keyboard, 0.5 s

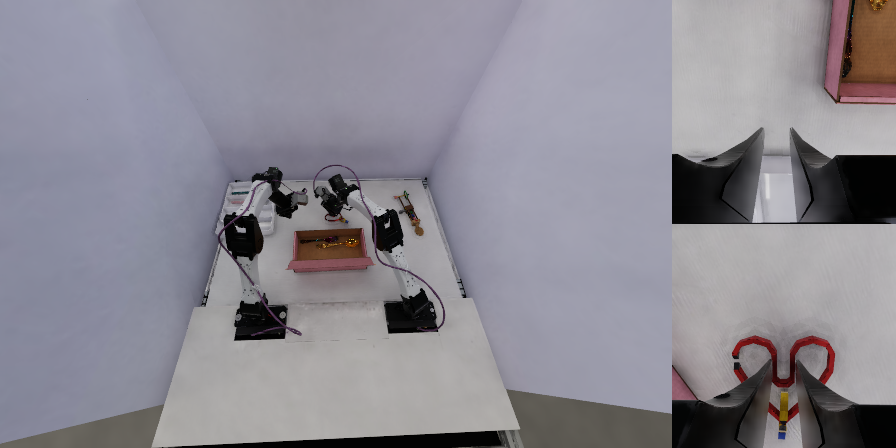R -17 908 655, -50 83 25, 40 -4 92, 20. L -207 833 589, 47 88 7, 6 4 -100, 22. Camera 957, 1 84 54, 100 -1 0

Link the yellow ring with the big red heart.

R> f1 x20
